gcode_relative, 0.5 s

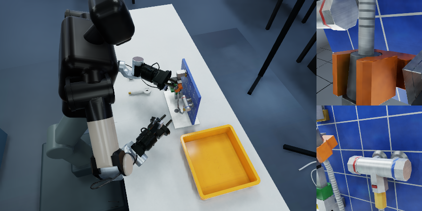R 291 -148 149, 83 55 8, 55 -82 -13, 30. L 373 17 225, 68 -73 3, 69 66 28, 14. Camera 92 -727 1114, 15 57 -81, 97 -26 0

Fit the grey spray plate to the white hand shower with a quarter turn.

T1 G91 G1 X0.0 Y0.0 Z0.0 A0.0 B0.0 C0.0 S30.3
T2 G91 G1 X-5.8 Y5.9 Z0.3 A0.0 B0.0 C0.0 S22.1
